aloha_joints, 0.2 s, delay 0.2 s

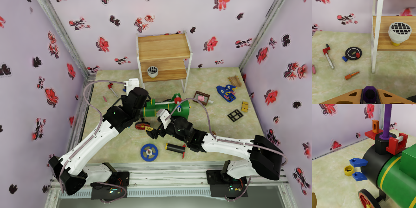R joints 60 80 43 26 4 3, 235 70 220, 55 81 -22, 82 -57 -4, 93. L joints -44 72 77 -39 -40 -24, 329 151 328, 89 6 -45, 6 -100 -1, 13. Camera -129 44 961, 53 1 -85, -1 -100 -2
[-0.769, 1.263, 1.341, -0.687, -0.705, -0.421, 0.14, 1.045, 1.403, 0.745, 0.447, 0.073, 0.047, 1.00]

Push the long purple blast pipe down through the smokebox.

[-0.771, 1.247, 1.277, -0.648, -0.707, -0.423, 0.00, 1.045, 1.403, 0.745, 0.447, 0.073, 0.047, 1.00]
